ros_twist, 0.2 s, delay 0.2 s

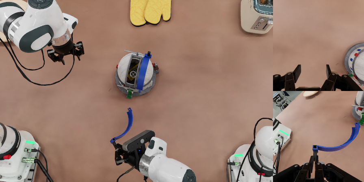R -4 56 159, 36 65 -67, 58 -72 -39, 9. L 345 287 223, 2 1 -100, 36 -93 0, 65. Camera -143 -27 1090, 38 3 -92, 6 -100 0

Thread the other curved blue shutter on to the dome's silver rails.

right_twist: {linear: {x: 0.106, y: 0.060, z: 0.081}, angular: {x: 0.24, y: 0.48, z: -0.44}}
right_gripper: {position: 0.000}
left_twist: {linear: {x: 0.000, y: 0.000, z: 0.000}, angular: {x: 0.00, y: 0.00, z: 0.00}}
left_gripper: {position: 0.065}
